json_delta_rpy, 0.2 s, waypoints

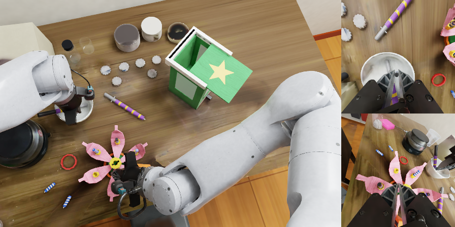R 227 75 81, 38 60 -71, 92 -16 36, 0. L 447 144 59, 0 0 -100, -100 9 0, 8. Camera 142 -34 870, 26 -11 -96, -27 -96 4

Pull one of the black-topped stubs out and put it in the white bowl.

{"right": {"position": {"x": 0.0, "y": -0.3, "z": -0.2}, "rotation": {"roll": -0.1, "pitch": 0.1, "yaw": 0.0}}, "left": {"position": {"x": -0.9, "y": 1.1, "z": -7.1}, "rotation": {"roll": 0.2, "pitch": 0.1, "yaw": -0.2}, "grip": 0.00}}
